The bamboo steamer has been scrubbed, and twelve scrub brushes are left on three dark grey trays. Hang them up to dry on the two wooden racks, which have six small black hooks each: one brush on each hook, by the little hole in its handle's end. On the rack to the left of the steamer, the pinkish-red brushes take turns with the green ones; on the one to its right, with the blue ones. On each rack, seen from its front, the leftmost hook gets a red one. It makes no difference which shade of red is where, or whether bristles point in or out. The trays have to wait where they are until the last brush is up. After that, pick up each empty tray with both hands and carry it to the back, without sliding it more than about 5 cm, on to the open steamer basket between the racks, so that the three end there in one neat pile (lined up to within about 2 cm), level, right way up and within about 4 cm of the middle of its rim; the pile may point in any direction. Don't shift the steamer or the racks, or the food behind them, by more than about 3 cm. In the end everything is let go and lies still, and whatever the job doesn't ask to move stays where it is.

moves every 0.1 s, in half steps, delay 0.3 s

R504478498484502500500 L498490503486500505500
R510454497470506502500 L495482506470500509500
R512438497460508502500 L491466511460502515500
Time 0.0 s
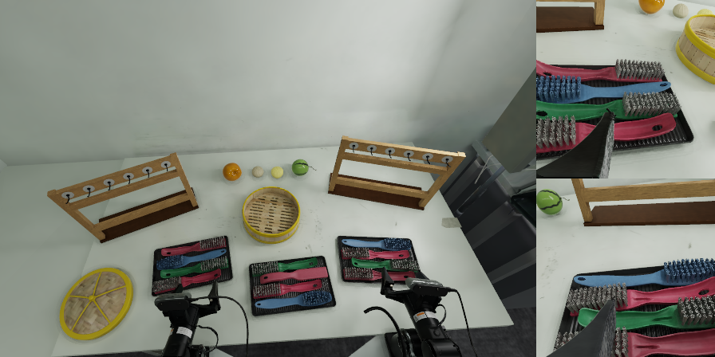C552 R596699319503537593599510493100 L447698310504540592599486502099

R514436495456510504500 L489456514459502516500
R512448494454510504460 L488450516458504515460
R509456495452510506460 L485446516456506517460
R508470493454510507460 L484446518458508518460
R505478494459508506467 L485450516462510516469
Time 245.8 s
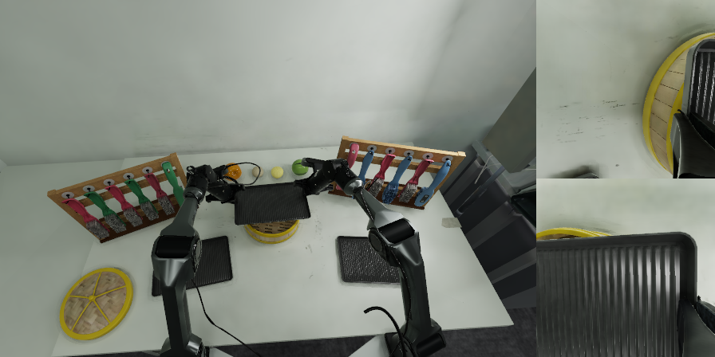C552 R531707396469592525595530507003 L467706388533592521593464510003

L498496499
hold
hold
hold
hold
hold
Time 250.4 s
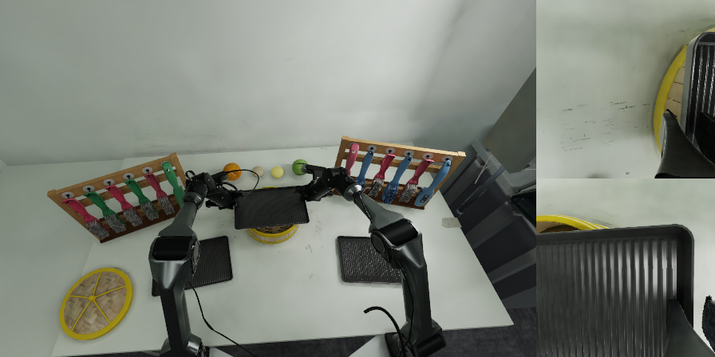C552 R532712392469591526595530508018 L466710385535591524593463507018

R473468453497500498500 L487482413499514502500
R479482466 L492490438499512502500
R473488466 L483490444500508500500
R464492464497500498500 L475490437503506500500
R454490459498498496500 L467490426503506500500
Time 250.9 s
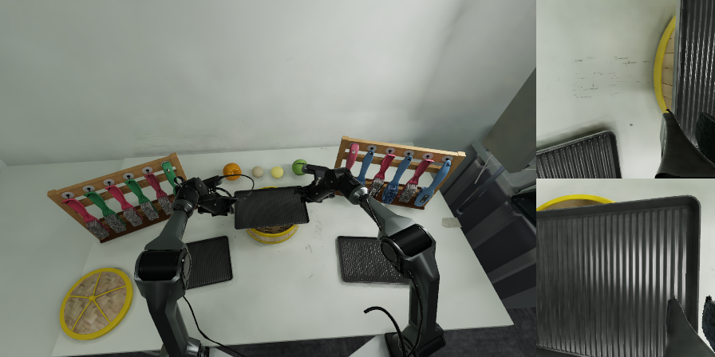C552 R529702385468591527595530509018 L463703372534591522593464503018

R466492469 L477492449504504498500
R467494471497498498506 L472494455506502499505
R462494470498498499506 L463498450507498501505
R455492467500498497500 L454498439507498501500
R463492473 L465498457
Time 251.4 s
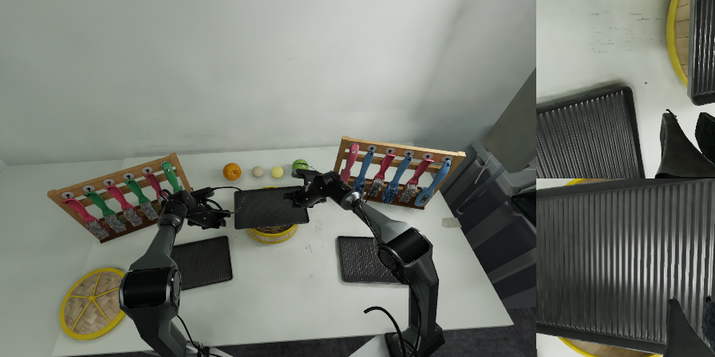C552 R521701379469591526595529511021 L457701359535591522593464501021

R460492476 L461500459506496499500
R458494475501500498500 L453502456506492502500
R451496472 L442502447508490503500
R462500478 L458502462506492502500
R460502479498500499500 L455504467506490502500
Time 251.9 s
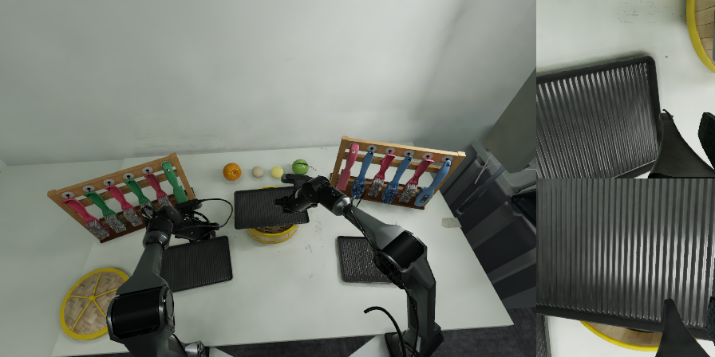C552 R512700373470591527595528513023 L448701348533591526594465503023

R457506477500498497500 L447506464506488502500
R451506472 L435508457508484503500
R462506478 L452506470506488502500
R462508478 L451508475506488502500
R457508477500500497500 L441510474506486502500
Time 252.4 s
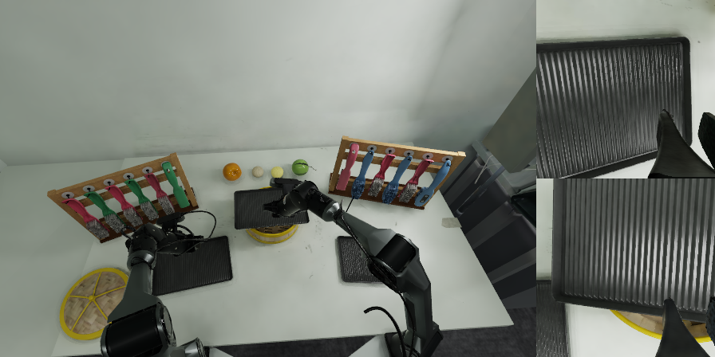C552 R502699368469591528595527516023 L436701338527590533594468511023

R450508473 L429512467508482503500
R462508478 L449508478505486504500
R463510479500502500500 L447510484505488504500
R459510478 L437514484503488502500
R447510477503502500500 L424520481503486502500
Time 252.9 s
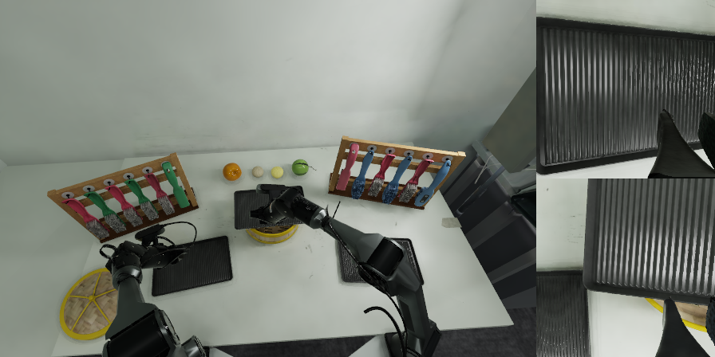C552 R492699363469591529595527517023 L423703332521590539593470521023

R459508481 L444518487502490501500
R460512479502502501500 L444522500502494501500
R458512480 L434526509
R452512483502502501500 L426526513502498501500
R460512484 L442518513
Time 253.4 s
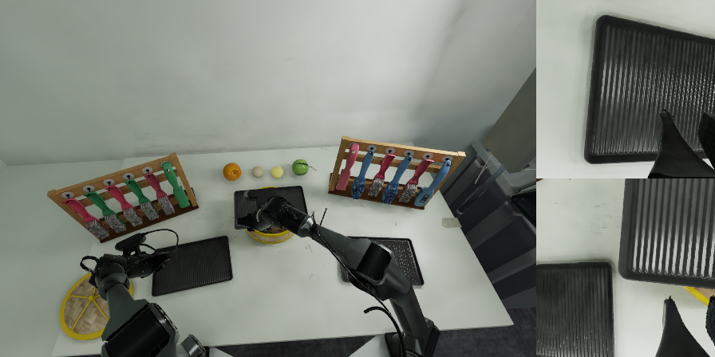C552 R484700358468590530594527518023 L411706329515590541592472528023

R470516484501502498500 L459516524503504502500
R476518489 L470516532503508502500
R479518491501504498500 L474516536504510501500
R482516491 L480514532504510501500
R485514493 L485512529504510501500
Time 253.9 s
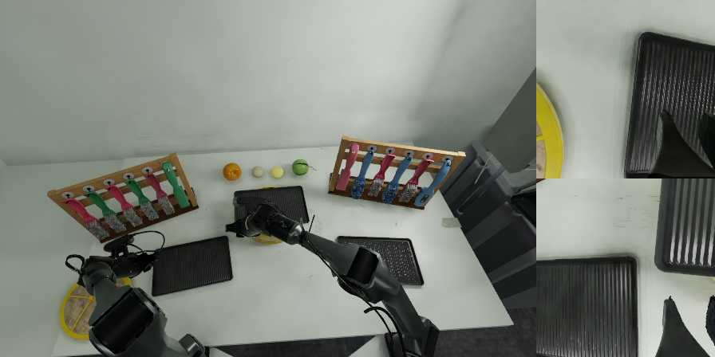C552 R475702355467589532594529519023 L400710331514590542592473528023

R485510496 L489510524503510502500
R490510497 L490508523502508501500
R491510495498504499500 L491508521503508500500
R492512497 L491508521503506500500
R492512497 L492508519503506500500
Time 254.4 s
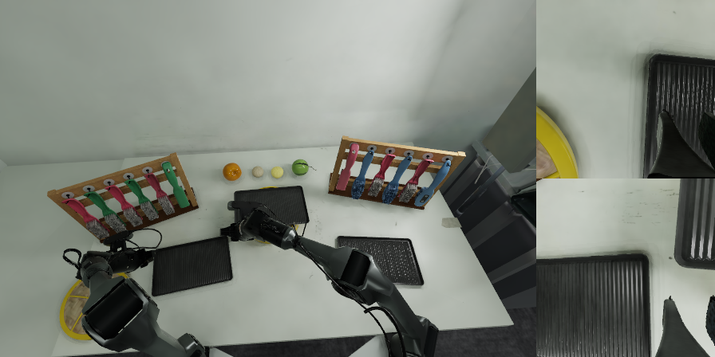C552 R471704353467588533594529518023 L397713336515590542594474522023

R497510498 L496506515
R500508500 L499504512
R502506501 L500504510
R502506501 L501502508
R503506500 L501502508
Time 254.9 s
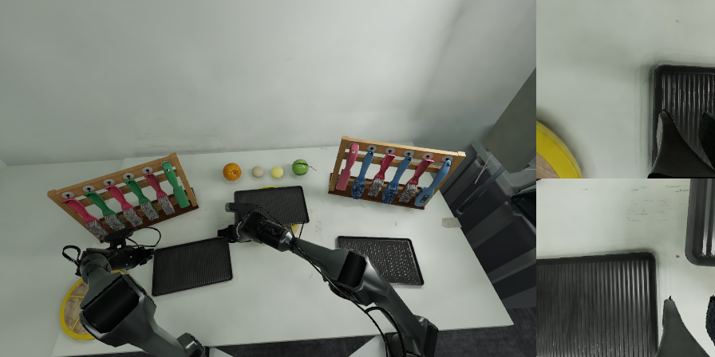C552 R470705352466588533594529517023 L395714338515589542595475519023

R503506500 L499502507
R503504500 L499502507
L499502504
hold
hold
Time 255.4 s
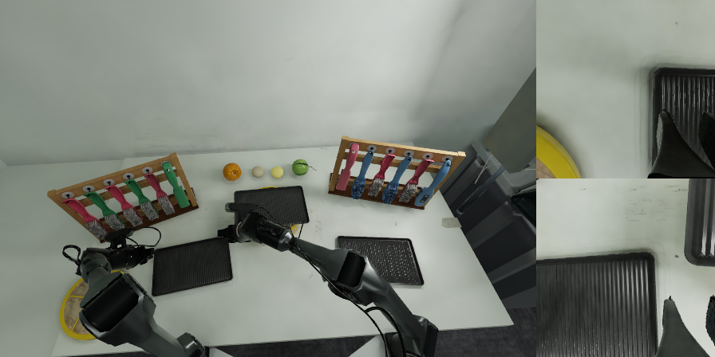C552 R470706352468589533594529516023 L395714339516589543595474519023

hold
R488526486494498501500 L499508482497502498500
R480546474488494503500 L497514465495502493500
R475552470486494505500 L498516460495502491500
R475554473486492505500 L503522464493502489500
R479548478488492506500 L508526471491502488500
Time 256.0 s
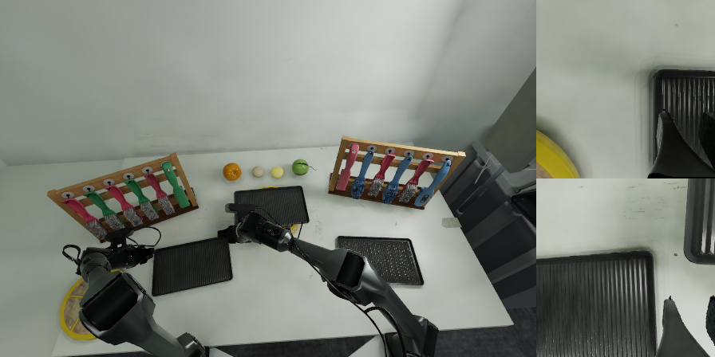C552 R469708351468589531595528516023 L394714338516589543595474518023

R481542485489494504500 L508524476493502489500
R486536489490494503500 L510522477493502492500
R488528493492496504500 L509518479493502492500
R490518497493496505500 L509516482495502493500
R490510500496498505500 L508514483495502493500
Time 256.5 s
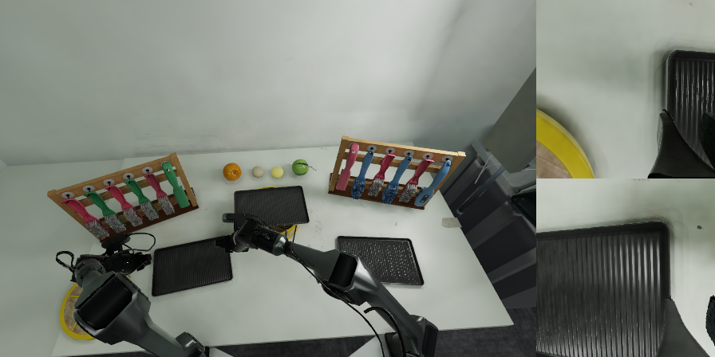C552 R466718347466592522594531517023 L394718334520589540594470518023

R488508503 L510516487497502495500
R488510506 L510518490495502496500
R488512506 L511520493
R491508505 L509518495
R492502507 L507512495
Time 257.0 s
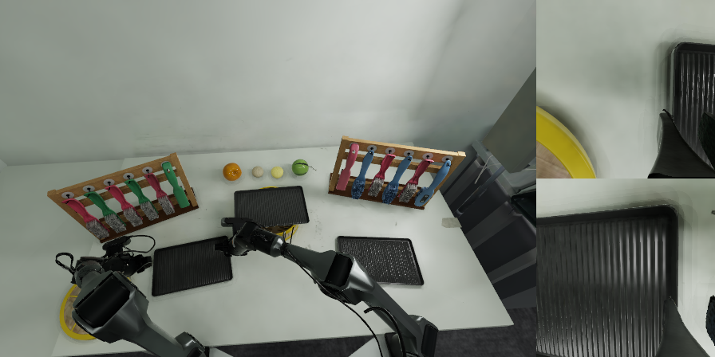C552 R464722345466592519593531518023 L394720333522589539593469518023

R493498505 L507508495
R495496503 L507506495
R495496503 L507506495
R495496503 L507506495
R498498503 L505504497
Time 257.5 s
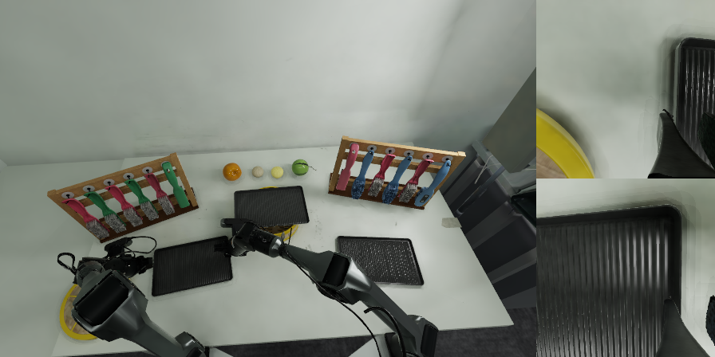C552 R464724346466592519593531518023 L394722333522590538593469518023

R498498503 L504502498
hold
hold
hold
hold
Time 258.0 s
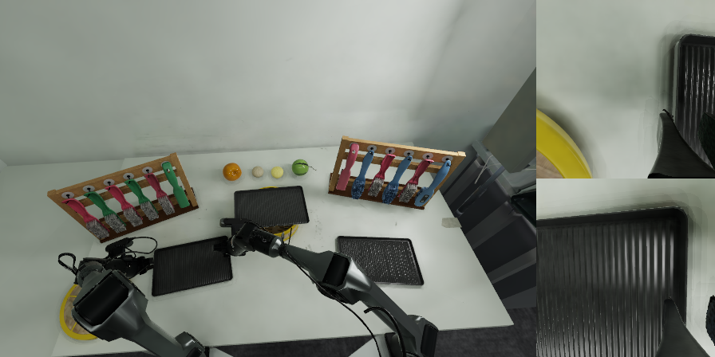C552 R463723346464591519593533518023 L395722332523590538593468518023

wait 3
R499506502 L506508502
R496514505 L512518507
R493522502 L513524510
R488528499 L510526513
R487526500 L507524513
R486524502 L506522512
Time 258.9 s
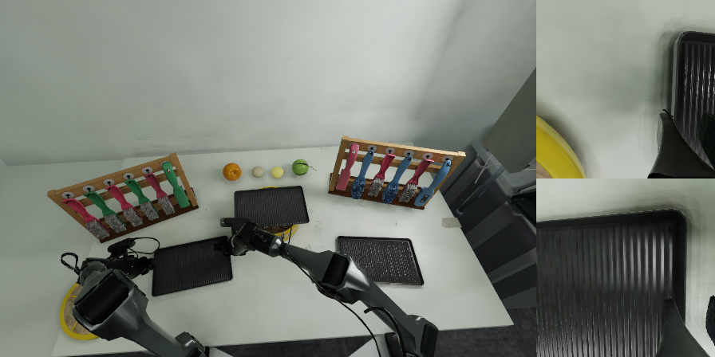C552 R463725346464592519593532518023 L397725333523590537593468519023

R487520500 L504518511
R487516500 L503516510
R493516499 L498506506
R496516502 L496508505
R499520502498500499488 L493508502502500501487
